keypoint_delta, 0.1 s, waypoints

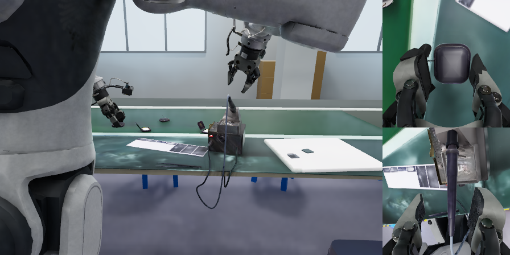R 153 116 837, -17 88 44, 82 37 -43, 53. L -292 280 975, 45 89 7, 15 1 -99, 42. Camera 348, 0 29 96, 100 0 0

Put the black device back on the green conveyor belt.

R500501501495498500503502497 L496499526492501556499501471
